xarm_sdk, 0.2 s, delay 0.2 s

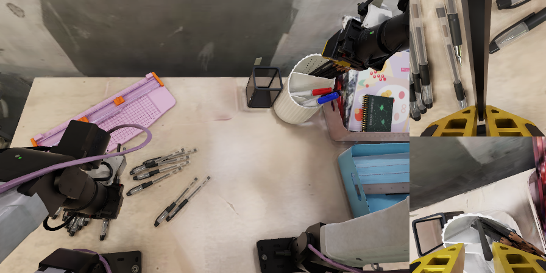R 412 -334 197, 50 8 -86, -30 -92 -26, 23. L 132 194 66, -6 -1 -100, -17 -99 2, 6. Camera 72 4 571, 39 -6 -92, -7 -100 3
right.set_servo_cartesian([412.4, -334.0, 197.3, -163.4, -25.5, -25.1])
right.set_gripper_position(210)
left.set_servo_cartesian([131.9, 193.9, 65.9, 178.7, 3.3, -9.7])
left.set_gripper_position(56)

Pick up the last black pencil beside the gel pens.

right.set_servo_cartesian([395.4, -329.0, 236.6, -163.3, -26.7, -25.2])
right.set_gripper_position(217)
left.set_servo_cartesian([170.7, 144.5, 97.3, 175.8, -7.0, -10.9])
left.set_gripper_position(0)
